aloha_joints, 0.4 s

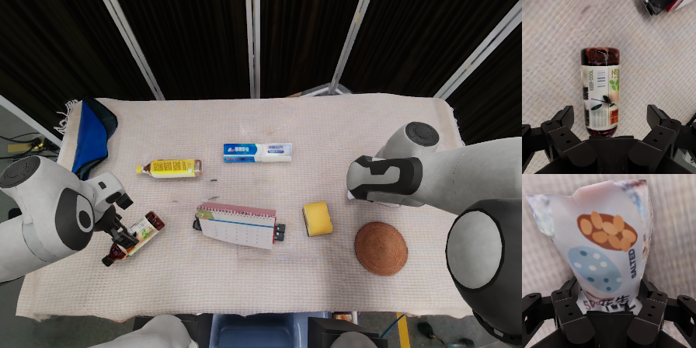R joints -10 23 3 -138 -3 160 54, 486 -310 14, 0 0 -100, -97 25 0, 65. L joints 18 -17 9 -167 -1 142 24, 271 373 114, -11 -12 -99, -65 -74 16, 85. Camera 164 0 860, 37 4 -93, 8 -100 -1
[0.323, -0.299, 0.152, -2.920, -0.025, 2.474, 0.416, 1.00, -0.177, 0.396, 0.044, -2.408, -0.055, 2.798, 0.950, 0.77]

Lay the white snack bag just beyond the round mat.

[0.320, -0.292, 0.152, -2.921, -0.027, 2.481, 0.420, 1.00, -0.179, 0.392, 0.045, -2.406, -0.054, 2.792, 0.949, 0.30]
